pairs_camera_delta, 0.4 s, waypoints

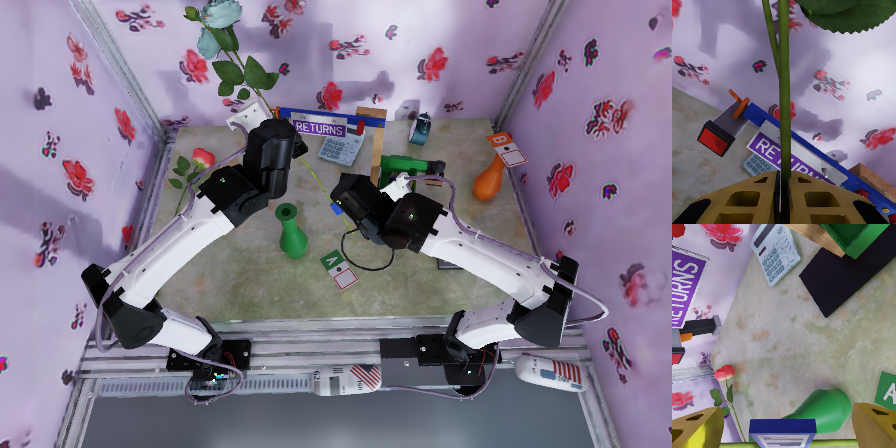R 47 -51 795, -17 -32 93, 53 77 36, 64. L -112 -197 747, -1 -71 70, 84 -38 -37, 4. Camera 942, -2 -51 -86

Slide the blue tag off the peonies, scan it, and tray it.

R: position x=-11 y=+0 z=+7 rotation rx=-0.8 ry=-1.5 rz=-0.1 grip=+1 | L: position x=+0 y=+0 z=+0 rotation rx=+0.1 ry=-0.1 rz=-0.1 grip=-4
